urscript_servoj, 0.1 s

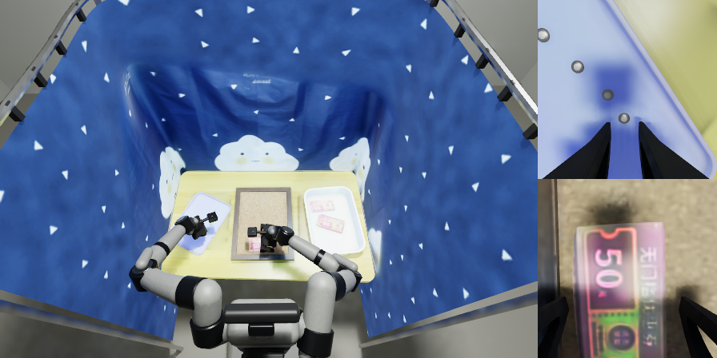R joints -25 31 -52 -110 -16 47 -58, 403 12 28, -1 42 -91, 100 -1 -2, 87. L joints -45 56 -60 -85 17 32 -45, 458 302 33, 10 -18 -98, -89 -45 -1, 22. Camera -112 -25 1343, 56 0 -83, -2 -100 -1
servoj([-0.4286, 0.5441, -0.9138, -1.9155, -0.2812, 0.8171, -1.0176]) # right
rq_move(9) # right
servoj([-0.7935, 0.9817, -1.0547, -1.4843, 0.2887, 0.5648, -0.7856]) # left
rq_move(193) # left

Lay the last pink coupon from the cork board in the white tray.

servoj([-0.8074, 0.9944, -1.0573, -1.5015, 0.3018, 0.5766, -0.7932]) # left
rq_move(192) # left
